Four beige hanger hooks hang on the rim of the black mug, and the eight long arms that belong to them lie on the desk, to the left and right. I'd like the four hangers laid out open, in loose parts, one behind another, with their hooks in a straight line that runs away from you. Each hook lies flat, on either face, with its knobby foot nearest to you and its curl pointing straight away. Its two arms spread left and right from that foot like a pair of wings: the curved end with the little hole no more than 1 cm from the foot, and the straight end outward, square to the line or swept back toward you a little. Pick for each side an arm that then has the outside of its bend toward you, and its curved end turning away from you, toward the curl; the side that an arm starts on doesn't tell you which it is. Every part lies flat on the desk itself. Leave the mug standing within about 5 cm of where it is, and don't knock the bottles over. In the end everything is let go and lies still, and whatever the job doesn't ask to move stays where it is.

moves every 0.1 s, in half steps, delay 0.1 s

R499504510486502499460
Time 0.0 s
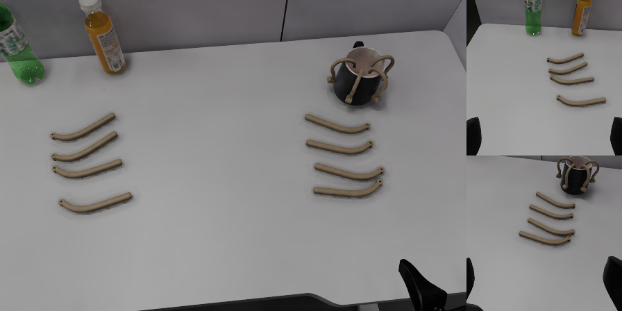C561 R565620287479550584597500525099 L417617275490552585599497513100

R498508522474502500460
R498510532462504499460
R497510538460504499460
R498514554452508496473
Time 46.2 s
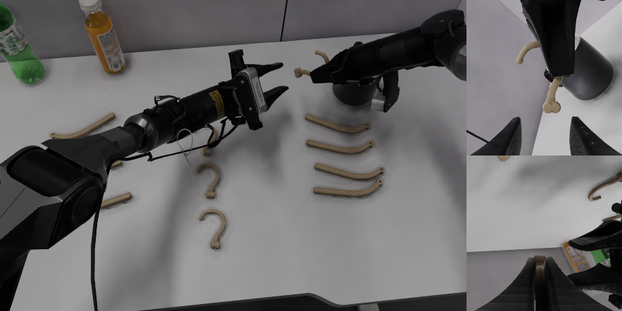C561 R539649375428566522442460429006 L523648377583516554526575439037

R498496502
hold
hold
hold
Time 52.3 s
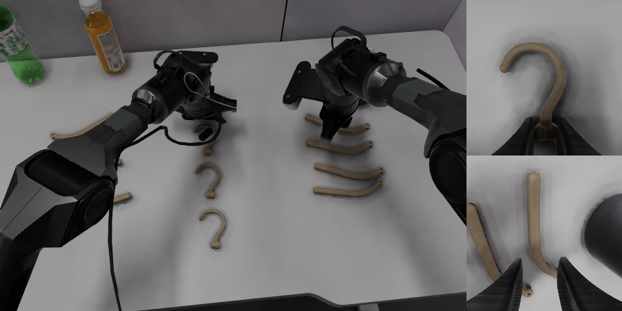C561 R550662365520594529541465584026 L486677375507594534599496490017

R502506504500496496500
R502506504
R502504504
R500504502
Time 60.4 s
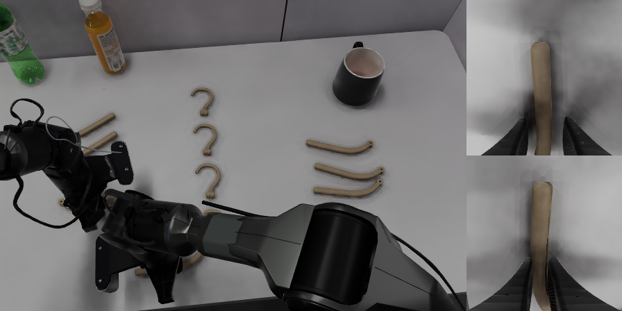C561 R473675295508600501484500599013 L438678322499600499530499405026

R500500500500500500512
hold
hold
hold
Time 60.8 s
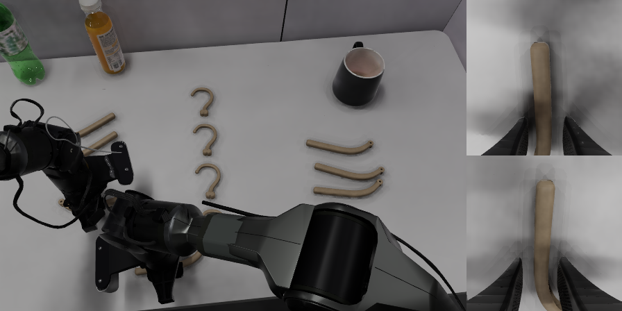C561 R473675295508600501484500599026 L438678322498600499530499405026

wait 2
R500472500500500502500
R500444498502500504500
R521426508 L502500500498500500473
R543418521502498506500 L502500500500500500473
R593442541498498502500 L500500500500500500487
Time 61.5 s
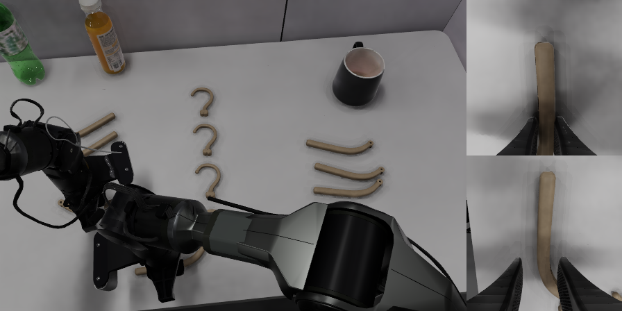C561 R474668295507600501483500599026 L438678322498600499530499405012

R636470560494500496500 L500500500500500500488
R663492572494504496500 L502474500500500500488
R667500577496506500500 L504450500500500500488
R663500578498510506500 L525430494498504500490
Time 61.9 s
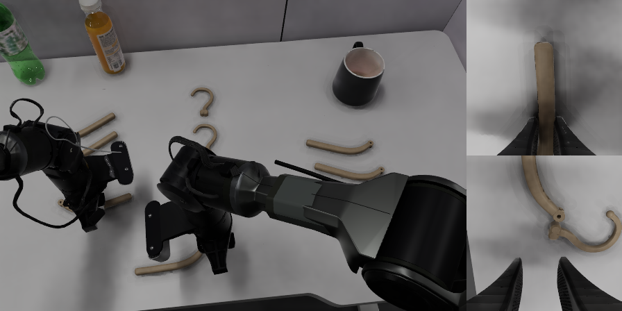C561 R497663304510599497485505599026 L438677322498600499530499405012

R663500578501514508500 L545422489496508500490
R663500578505518510500 L594440473494516502490
R665502579507522511500 L631460460492520501490
R659500576511522511500 L658480452492522501490
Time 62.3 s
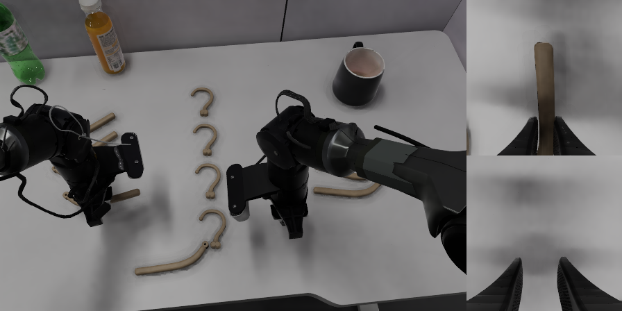C561 R521663315507600494492507599026 L444668321498600497526498403012

R653500574513522509500 L666490448494522504490
R624500559514518507500 L669498445496520504490
R599500548514514505500 L671498445498516504490
R556498528510508503500 L669498445500512502490
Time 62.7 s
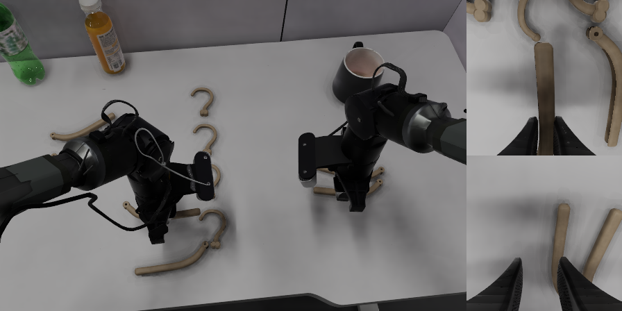C561 R548664327501600498508502600026 L474666313496600495510495401012

R527498514508502503500 L668498447502510500490
R510498505 L662500448504506496490
R504498502 L656504448504504494490
R502498502 L626516457504500494490
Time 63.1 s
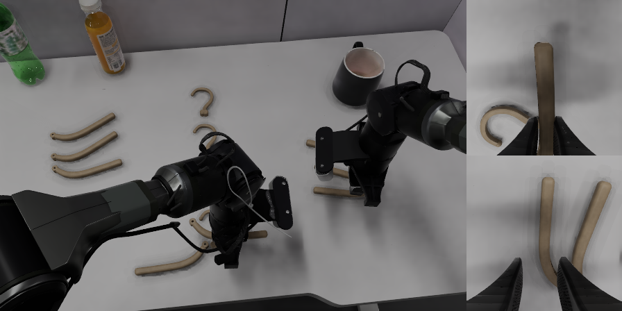C561 R553664329500600500509500600026 L502667304496600497503497400012

R502498502 L597526465502498496490
R502498502 L550538480
L517544489
L492532495
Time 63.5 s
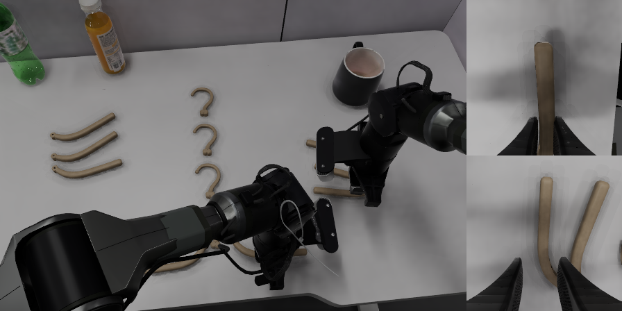C561 R553663330499600501509499600026 L516673299497600498503498400012

L480522497
L484510499
L496496504
L498494504
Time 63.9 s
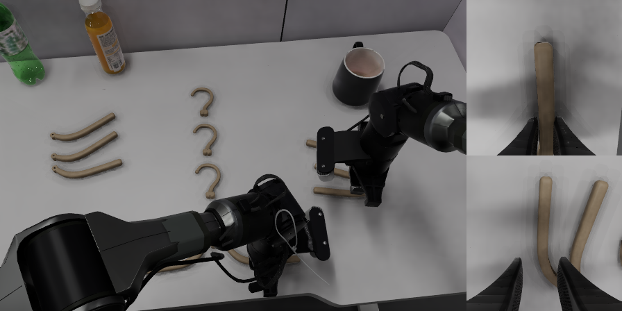C561 R553663330499600502509499600026 L514677298497600497503497400012

L498494504
L500494504
L500494504
L500494502
L502496502
L502496502
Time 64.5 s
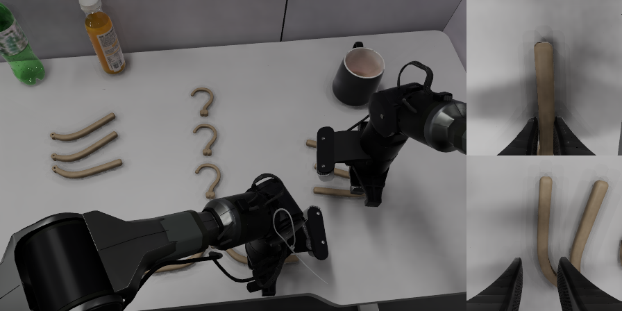C561 R553663330499600502509499600026 L513677298497600497504497400012

L504496502
L504496500
hold
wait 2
R502520502500502500500 L500500502502500498515
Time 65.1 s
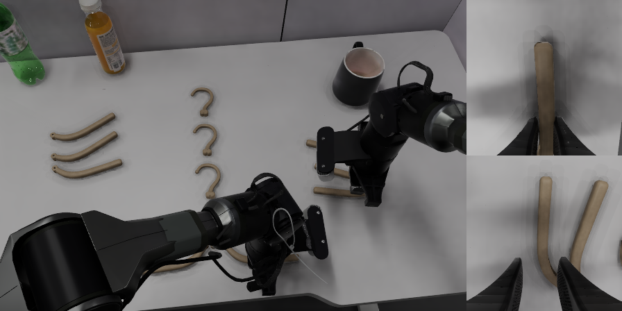C561 R553663330499600502509499600026 L513677298498600498504498400012

R502540502 L502500500502500498515
R504556502498504500500 L500500500500500500512
R504564502
R504560500
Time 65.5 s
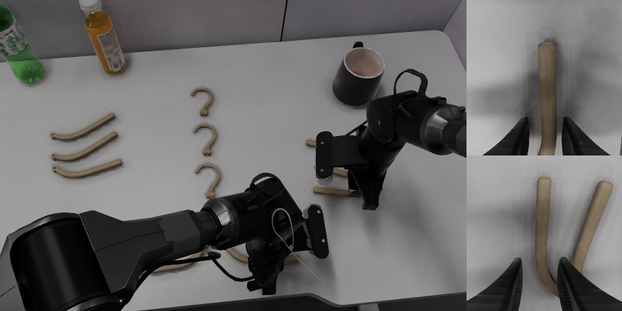C561 R553667330499600502510498600026 L513677298499600499503499400025

R502556500
R500538500
R500522500
R500512498
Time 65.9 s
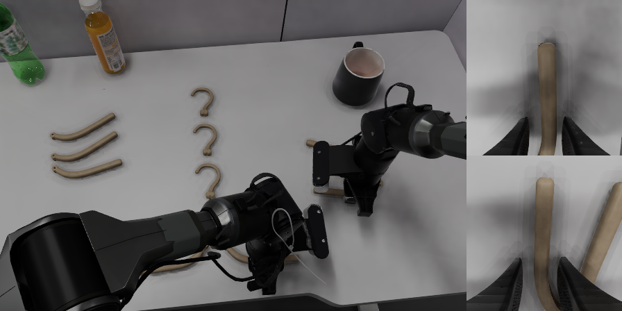C561 R553675330498600502510498599026 L513677298499600499503499400025

R502510498
R502510498
R502510496
R502506498
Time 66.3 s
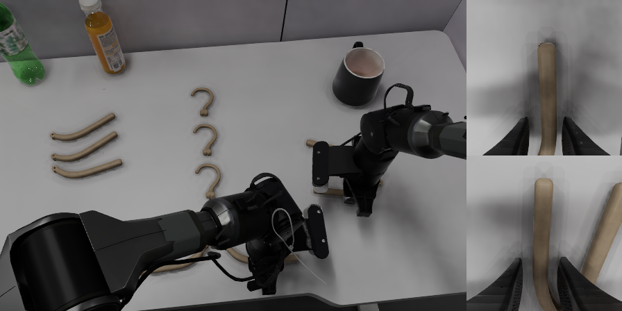C561 R553676330498600502510498599026 L513677298499600499503499400025

R502504498
hold
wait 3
L500476500
L500452500
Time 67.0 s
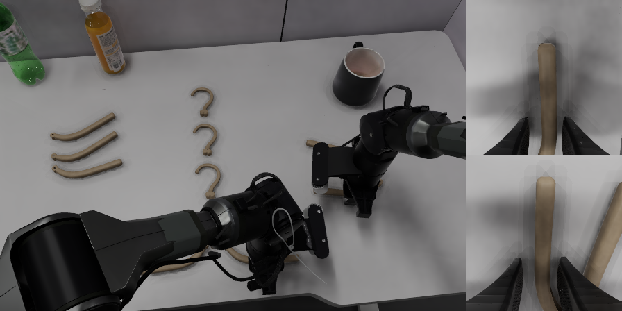C561 R553677330499600501511499599026 L513676298498600499503499400025

R500500500500500500474 L481434509
R500500500500500500474 L465422517498500500500
R500500500500500500488 L423438540496498500500
R500500500500500500490 L387460556492496501500
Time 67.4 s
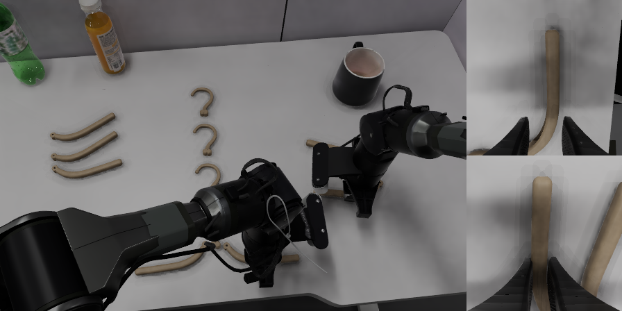C561 R553677330499600501511499599011 L510668301498600498504498400025

R498472500500500500490 L359482564490492501500
R496446498500500500490 L349494565490490501500
R470428498500494500490 L349498567492488497500
R444418496498490500490 L352498569496486494500
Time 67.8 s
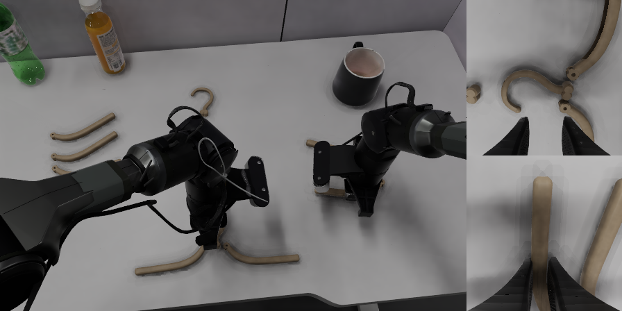C561 R553673330499600501511499599011 L487664312495600493510493401025

R392438490496480500490 L356498569501486490500
R353460481494474498490 L358498572503484488500
R325478475496474498490 L358498574507484486500
R318492470496476498490 L358496576511484487500
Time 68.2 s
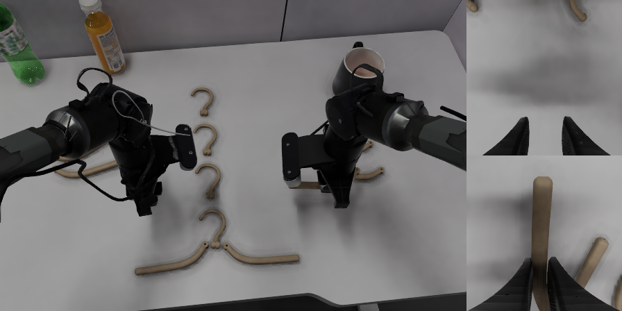C561 R540665329500600500501500600011 L464664323498600490519491402025

R316496470498480498490 L364496572513486489500
R316496472500484500490 L373496567515488491500
R316496472504488504490 L400496555515490493500
R316494470506492506490 L424496550515494493500
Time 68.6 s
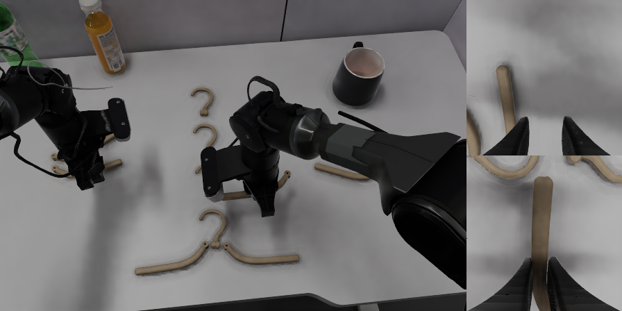C561 R506666325502600500486500599011 L437664335504600495529494405025

R322498471505496508490 L461498533510498495500
R326500469505500510490 L489500519506500496500
R362512474503502508490 L503500510
R393522478502502506490 L507500509
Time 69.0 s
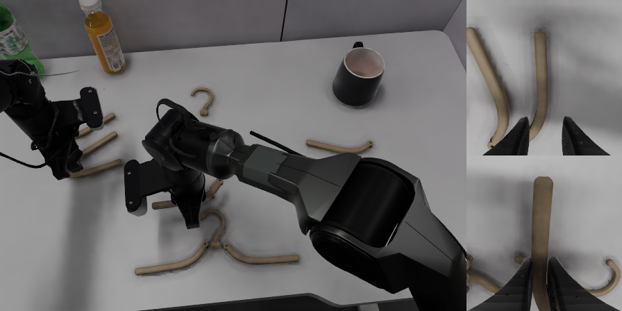C561 R477667321497600505483495598011 L429664339506600499532497405025

R445536484498502500490 L508500507
R484544493494502496490 L508502507
R510530497494502496490 L508502505
R518514499 L506500504
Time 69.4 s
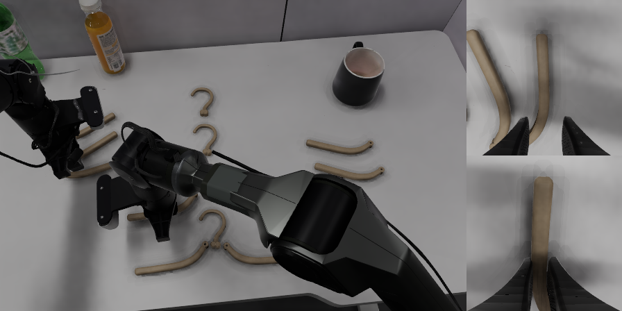C561 R468675319498600504484496599011 L430664340506600500532498405025

R514500501
R506494500
R504492500
R502492500
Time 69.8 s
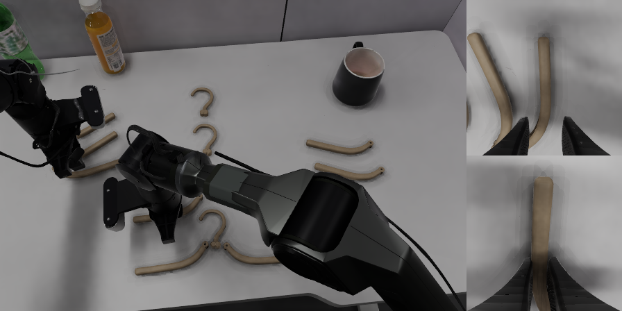C561 R470677319499600504484496599011 L430664340507600501532498405025

R504492500
R502492498
R498492500
R496494498
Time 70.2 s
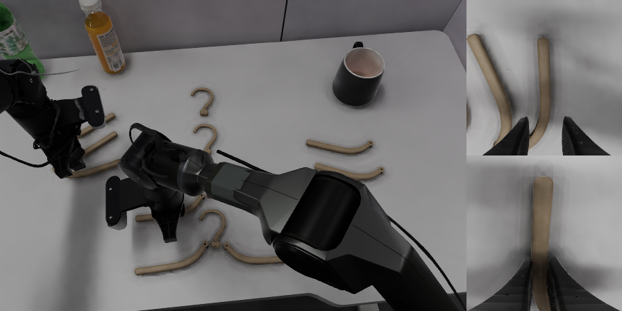C561 R471677319499600503485497599011 L430664340507600501531498405025

R494494498
R494494498
R494494498
R496496498
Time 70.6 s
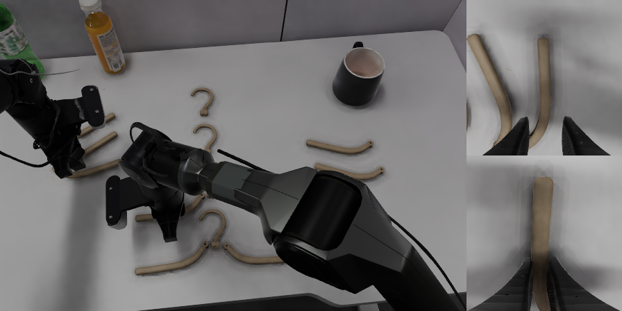C561 R471676319499600503485497599011 L430664340507600501531498405025

R496496500
hold
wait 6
R500502500500500500516 L500522500
R500502498500500500516 L502544500
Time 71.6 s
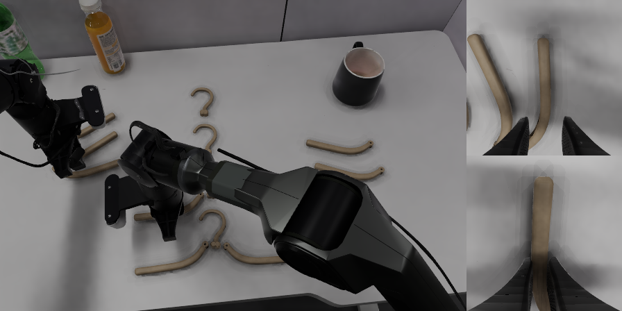C561 R470676319498600503485497599012 L430664340507600501531499405025

R500502498500500500513 L502558500
L502564494
L502558494
L502552494
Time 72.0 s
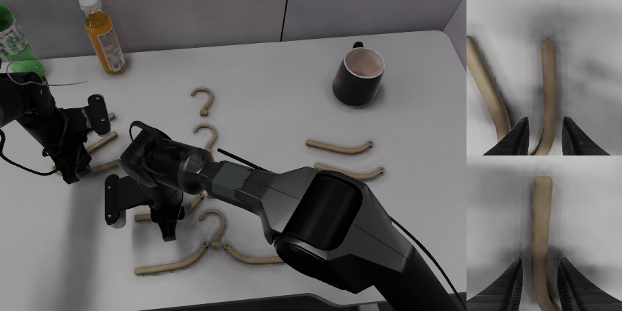C561 R470676319498600503485497599026 L430672341507600501532499405025

L503534492
L501520492
L501510492
L499506492
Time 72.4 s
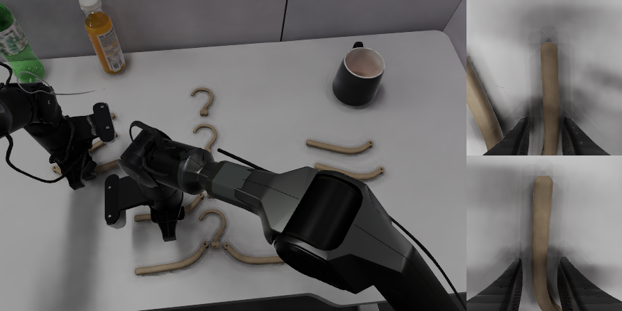C561 R470676319498600503485497599026 L431677342507600502532499405025

L499506490
L499506490
L501504492
L500502496
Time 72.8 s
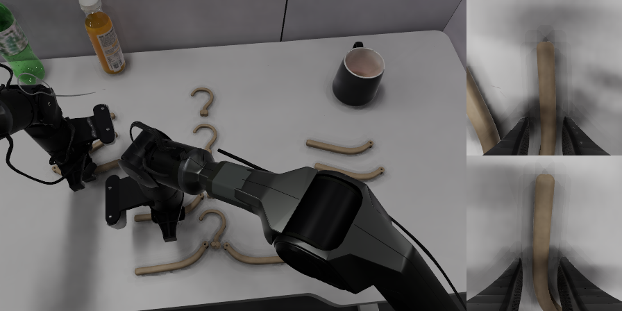C561 R471676319499600503485497599026 L431678341507600501531499405025

hold
hold
R500472500 L500500498500500500474
R500446498502500504500 L500500500500500500474
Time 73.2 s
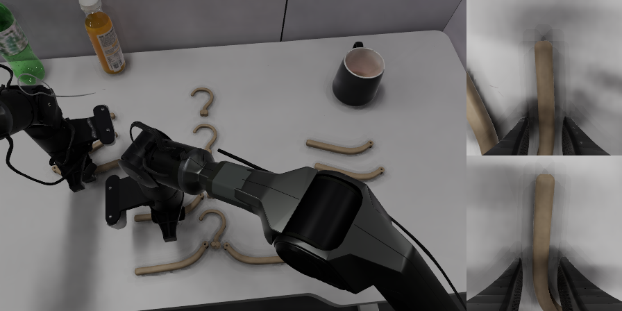C561 R471676319499600503485497599026 L431678341507600501531499405025

R526428504 L500500498500500500487
R549424512498502504500 L500500498500500500489
R603452522492504499500 L500476498500500500489
R644478535488508497500 L500450498498500500489
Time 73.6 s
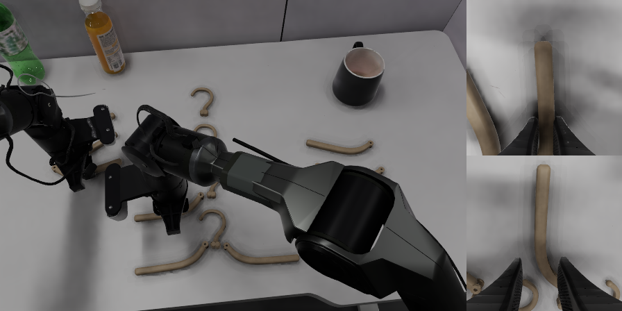C561 R475665320496600503485496599026 L431678341507600501531499405011

R671496543488512499500 L525432494498504500490
R673502549490516505500 L549420492498506500490
R673504551493522510500 L598438483496512502490
R671504549497526512500 L632456476494518502490
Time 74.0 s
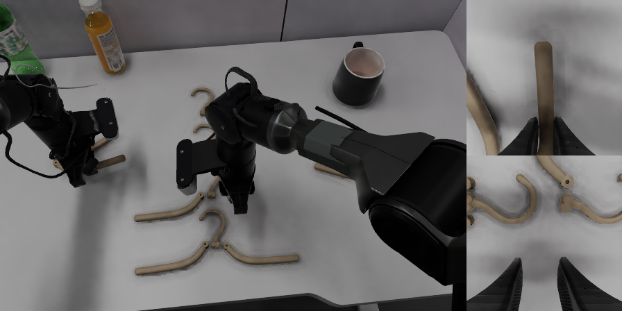C561 R499663325498600496492504600026 L434671339507600500529498404011

R671502549503530514500 L659476470494520504490
R671502549507532515500 L667486468496522504490
R665502549511532513500 L667494466498518504490
R657502546513532511500 L667498466500518504490
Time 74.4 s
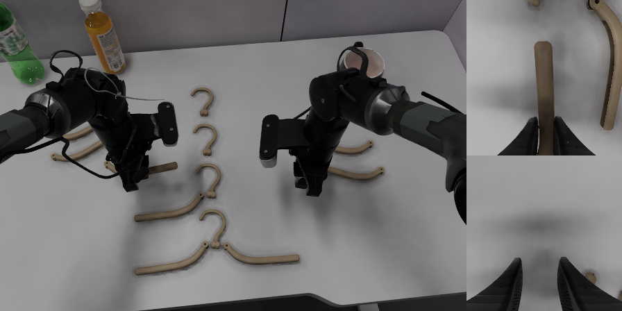C561 R532663333489599496513505599026 L463666334507600496516494401011

R628502538513528509500 L667496468504514502490
R602500530512522507500 L669496469506512500490
R557500520508512505500 L663498470508508499490
R523502510504504502500 L659502472510506497490
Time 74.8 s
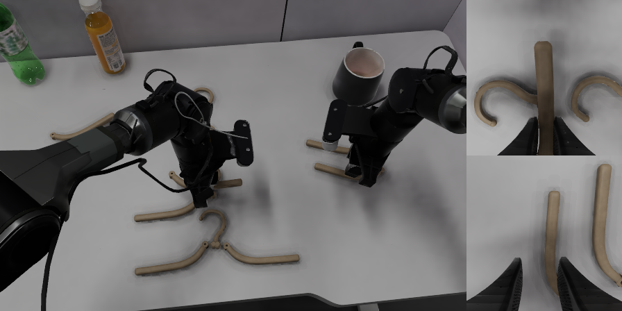C561 R554662339484599504529500596026 L492667328507600496506496400011

R506502504 L626514479508504499490
L595524485506502498490
L542536495
L508544505502498504490
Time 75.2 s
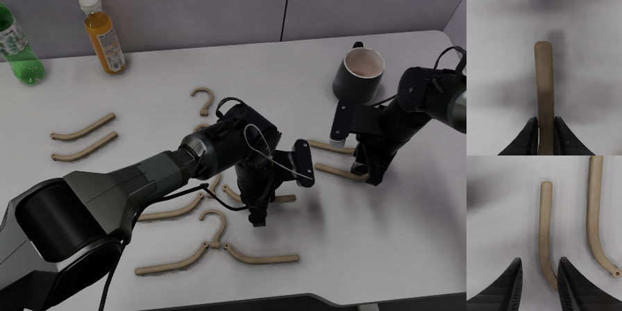C561 R555662339483598505530500595026 L512670323509600499502498400011

L483532511
L473522512
L479508512
L487496517
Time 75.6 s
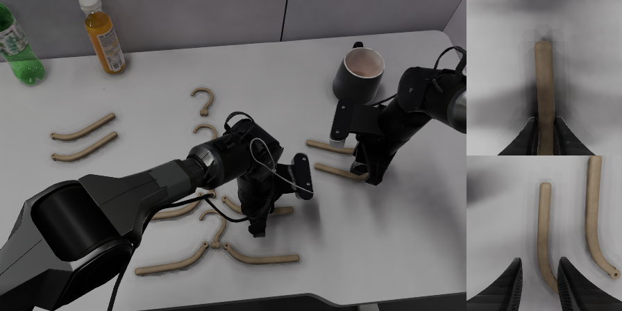C561 R555662340483598506529499596026 L512677320507600497502497400011

L491494517
L491494515
L491494515
L491494515
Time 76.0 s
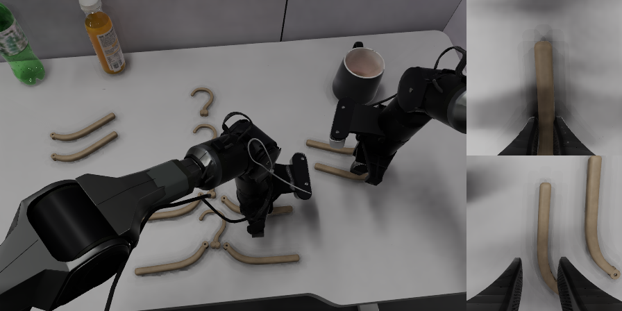C561 R555662340483598506529499596026 L512677321507600497503497400011

L493494514
L497494510
L502494504
L504494502
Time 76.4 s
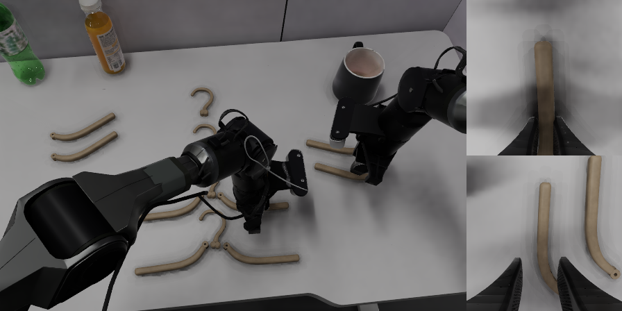C561 R555662340483598506529499596026 L510677322506600498504498400011

L504494500
L504496500
L504496500
hold
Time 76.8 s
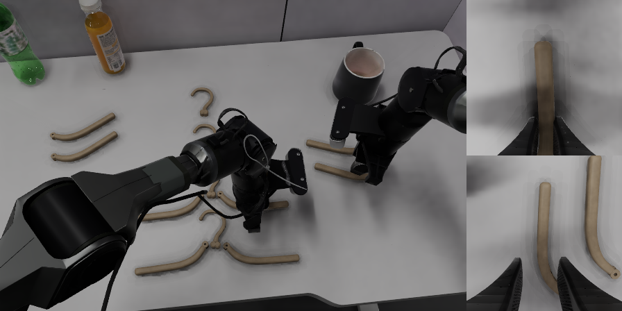C561 R555662340483598506529499596026 L510677323507600499504499400011

hold
R500522502500502500500 L502498500500500500515
R502542502 L502498500500500500515
R502558502500504500500 L502498500500500500512
R500562502
R498556504
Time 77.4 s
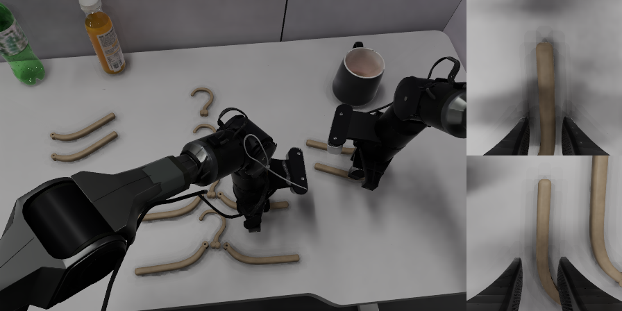C561 R555669340483598506531499595026 L510677323507600499504499400025

R496550504
R498532502
R498518502
R498506500
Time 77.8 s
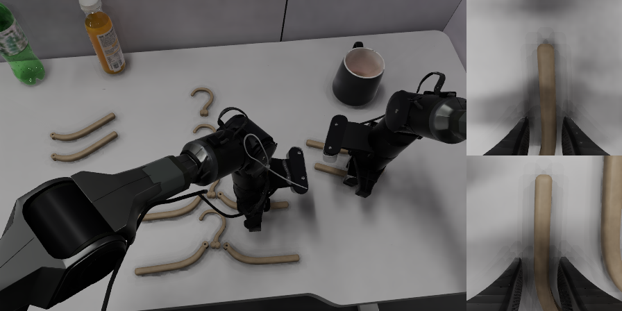C561 R555676340483598507531499595026 L510677323507600499504499400025

R498504500
hold
hold
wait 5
R500500500500500500474 L500474500
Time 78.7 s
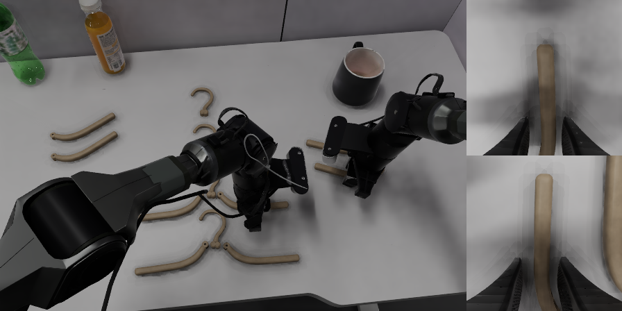C561 R555676340483598506531499595026 L511677323507600499504499400025

R500500500500500500474 L500448498
R500500500500500500488 L473430506498496500500
R500500500500500500490 L447424514496492502500
R500474500500500500490 L395446534494482502500
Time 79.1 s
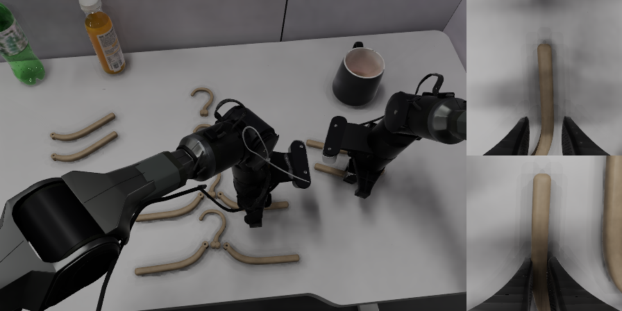C561 R555676340483598506531499595011 L510669323508600500504499400025

R500448500500500500490 L350474549490474503500
R480428502500496500490 L323496555490468501500
R462418503500490500490 L321504557490464497500
R414436502498478498490 L325504557494462494500
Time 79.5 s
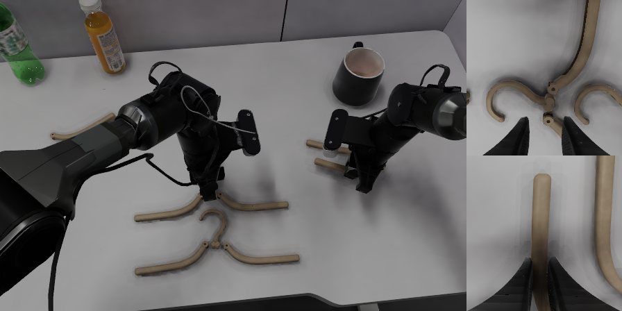C561 R553670341482598506530499595011 L487664331505600497518496402025

R378456501494470496490 L329502559499460492500
R348476501494464494490 L329502559505460490500
R336492498494464494490 L329500559507460490500
R334500498496468494490 L337500558511462491500
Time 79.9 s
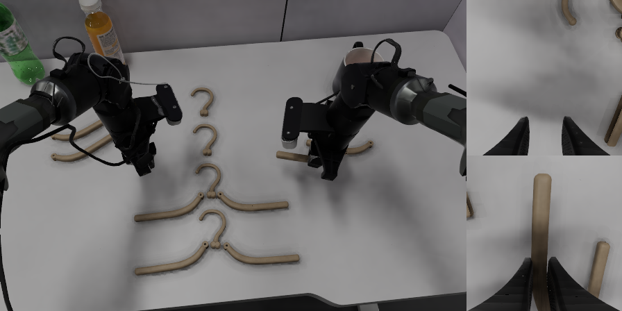C561 R532664342482598502513500599011 L458664341509600498539494408025

R334500498500472494490 L343500556513464491500
R334498499504476496490 L374500545513470493500
R333496501506478496490 L401500535510476495500
R335496502510482501490 L444500520506486496500
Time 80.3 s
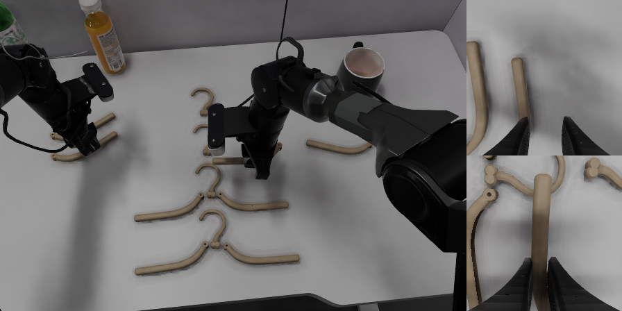C561 R506665341483599499497500600011 L435664350512599505554498416025

R335496502512486503490 L477502510504494496500
R349502503512490505490 L496502506
R361508504512492505490 L500502506
R406522503508496503490 L502502504
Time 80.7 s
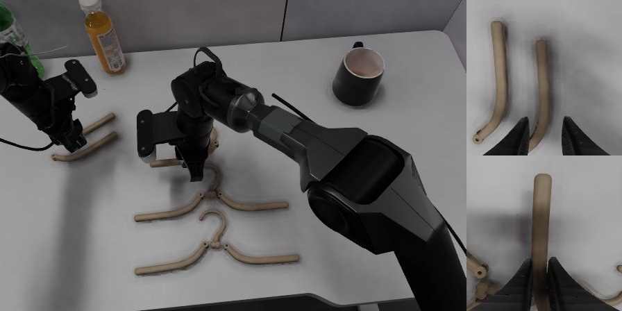C561 R474666342480598504486493599011 L428664351512599508558499419025

R442534504
R482538505
R509536509500502494490
R523522510 L498502498
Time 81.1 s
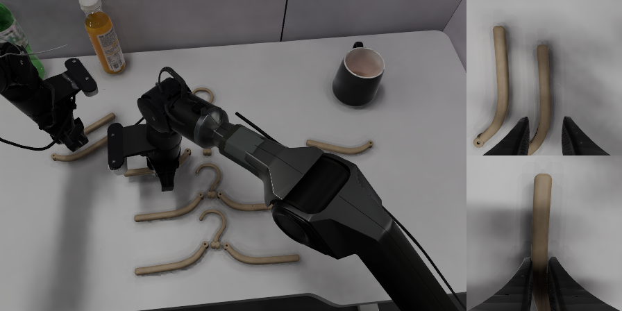C561 R464673340479598504484493598011 L429663352513599509559500419025

R527510512 L498502498
R521502514 L498504496
R513490513 L498504496
R509490513
